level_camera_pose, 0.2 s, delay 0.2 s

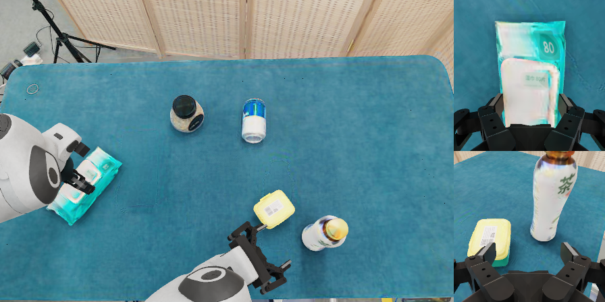R 88 765 59, 68 61 42, 53 -1 -85, 85. L -414 828 229, 2 100 -1, 83 -2 -56, 69. Camera 884, -3 94 35, 100 3 0
R522691265568561542553499415085 L397707307502600499583498444069

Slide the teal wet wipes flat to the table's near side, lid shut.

R517690269553578532553499415085 L407706297500600500565500424050
